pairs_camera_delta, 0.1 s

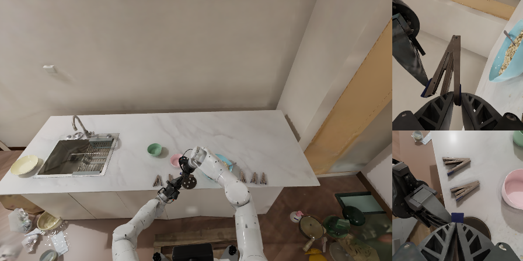R -89 276 1225, -46 55 70, 20 -70 68, 0. L -95 314 1261, 66 -68 33, 43 69 58, 8. Camera 1250, -2 -69 -72

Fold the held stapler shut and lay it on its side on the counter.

R: position x=+1 y=+7 z=+7 rotation rx=+0.0 ry=+0.4 rz=-0.1 | L: position x=+0 y=+0 z=+0 grip=-8
